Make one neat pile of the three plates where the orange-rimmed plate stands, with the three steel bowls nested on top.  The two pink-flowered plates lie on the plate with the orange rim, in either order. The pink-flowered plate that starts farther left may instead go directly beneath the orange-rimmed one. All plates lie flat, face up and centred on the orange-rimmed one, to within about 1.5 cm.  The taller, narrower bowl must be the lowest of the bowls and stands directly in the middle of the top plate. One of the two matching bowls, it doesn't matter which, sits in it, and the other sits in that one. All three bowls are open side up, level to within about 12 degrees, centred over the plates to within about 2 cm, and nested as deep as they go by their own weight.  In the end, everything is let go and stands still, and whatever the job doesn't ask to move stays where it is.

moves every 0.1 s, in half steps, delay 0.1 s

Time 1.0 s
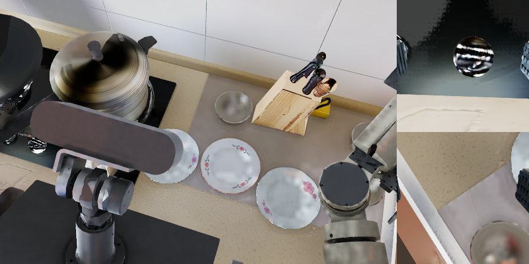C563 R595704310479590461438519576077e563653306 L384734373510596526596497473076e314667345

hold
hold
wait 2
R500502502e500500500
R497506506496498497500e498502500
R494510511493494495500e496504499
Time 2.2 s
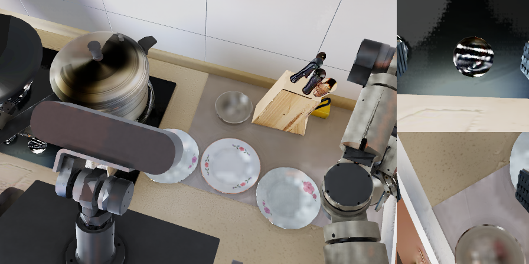C563 R588711318494586449432535565077e563655305 L384734373510596526596497473076e314667345

R454534528492482487500e490512499
R446538525494482487500e490512499
R438538522496482487500e492510499
R433538517498480488500e492510499
R430536508500480488500e492510497
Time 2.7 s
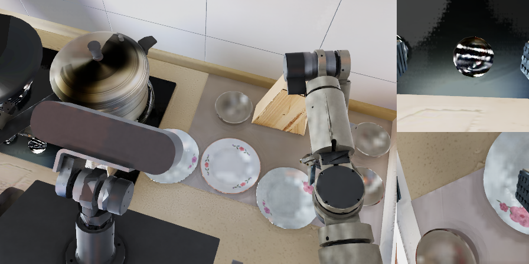C563 R572721324514583446428546551077e556658304 L384734373510596526596497473076e314667345

R425534502501482490500e496510497
R422532497503484492500e518506501
R424528491503484494500e546500506
R433524487505486495500e581496513
R440520483505486497500e612490524
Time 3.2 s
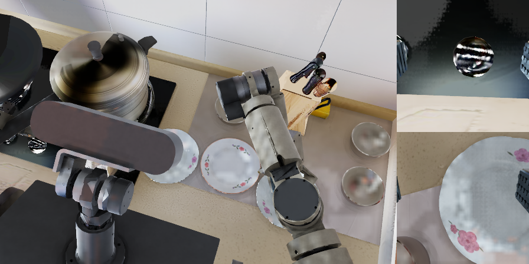C563 R553729323527582450425551542077e548661302 L384734373510596526596497473076e314667345

R446516480506488499500e621488527
R451508477510488501500e581498513
R464506483506492503500e526504502
R481504491e502502500
R492500497e500500500
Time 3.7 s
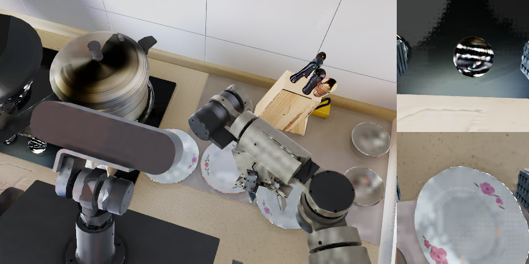C563 R544731319530584455422549539077e558661304 L384734373510596526596497473076e314667345

hold
hold
hold
hold
R489506507505486505460
R478510511509472509460
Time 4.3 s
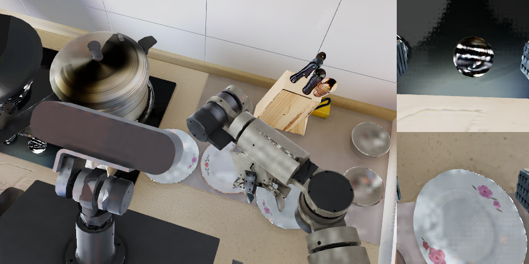C563 R543731319531585458420547537068e558660304 L384734373510596526596497473076e314667345

R468512516512458514460
R457516520516446516473e513474506
R453518522516442514488e509468505
R458516522517442510500
R455516520517440510500
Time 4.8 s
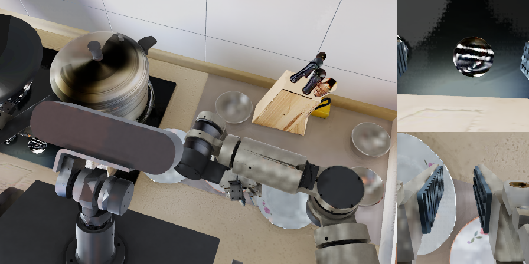C563 R532736325533594487406533498022e561656305 L384734373510596526596497473076e314667345

R453516518519440509500
R453516516520440505500e498476502
R455516516520440503500e494470503
R457512518520440499500
R456512514521440497500
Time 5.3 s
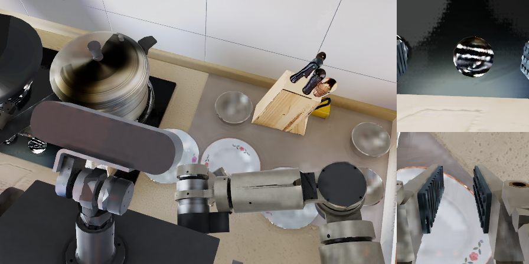C563 R519740330526594523419534452022e560653305 L384734373510596526596497473076e314667345

R454510512523442495500
R454510510525442493500
R454508508526442489500
R455506506526446487500e470492498
R451502503530446486500
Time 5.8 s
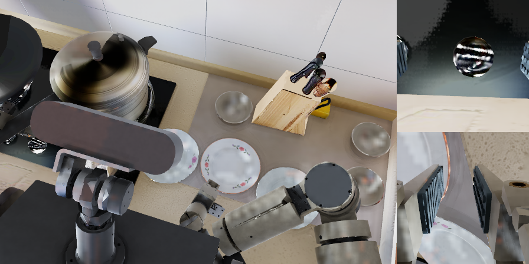C563 R505742333510583555457554427022e554653305 L384734373510596526596497473076e314667345

R451500501532448484500
R448498497532450484500
R448496495535450483500e463532489
R454494494532458484500e473542490
R459496488528466488500
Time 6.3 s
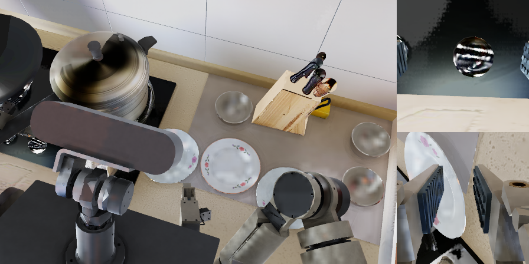C563 R492740333489560579499579439022e544657303 L384734373510596526596497473076e314667345

R471496492521474491500
R481498493515482492500e499530496
R490500497507492495500e510528499
R500504498
hold
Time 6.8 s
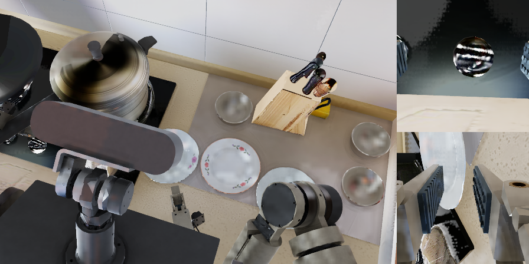C563 R487740332481552583512586450022e541662301 L384734373510596526596497473076e314667345

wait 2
R496508516
R494516529
R493520537
R492522541e518522501
R495520538500502502500e518524501
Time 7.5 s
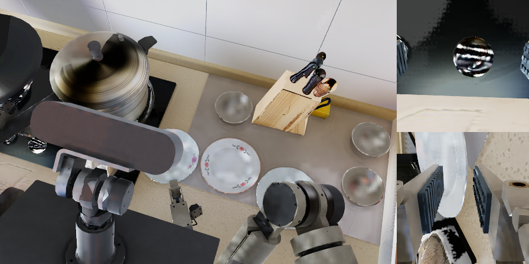C563 R485744340481552583512586450022e542663301 L384734373510596526596497473076e314667345

R496518532
R495510522
R498506514
R499502506502500498478
R500500502502500498478
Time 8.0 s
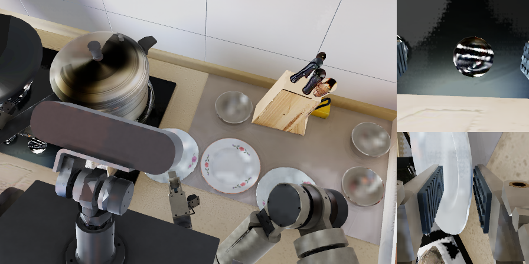C563 R484746345482551584511586450009e544665301 L384734373510596526596497473076e314667345

R500500500500500500489
R500500500500500500495
R500500500500500500495
R500502500500500500495
R499480506
R498458512
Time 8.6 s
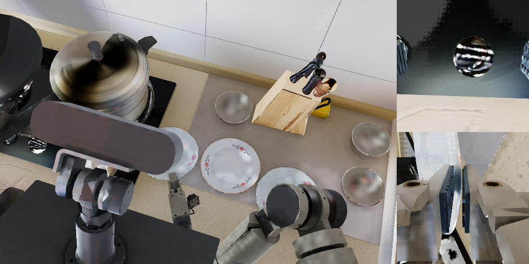C563 R484745345482551584511586450006e544663302 L384734373510596526596497473076e314667345

R498440516
R498432518
R515448510498506500500
R531470498498510500500e523498505
R556482488500520500500e520518503
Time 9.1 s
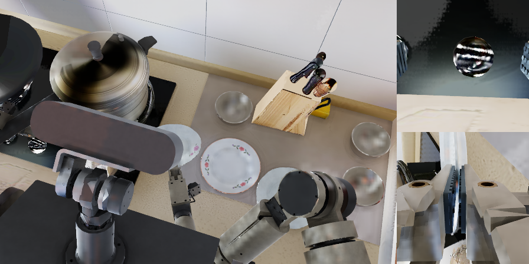C563 R487731348485552584510585449003e548657304 L384734373510596526596497473076e314667345

R582490479500532500498
R594492477502538500498
R598492475504542503498
R583496471502538502498
R567500469500532500498
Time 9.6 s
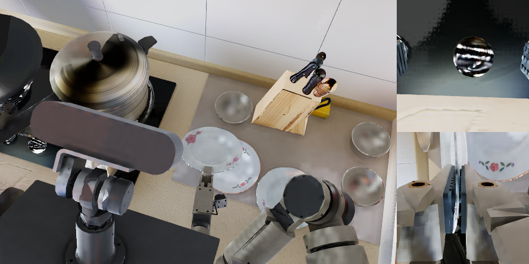C563 R512729342516550585490586450003e550662303 L384734373510596526596497473076e314667345

R542500474500522500498
R524498475500514500498e484498496
R510498487500506500498e486490500
hold
hold
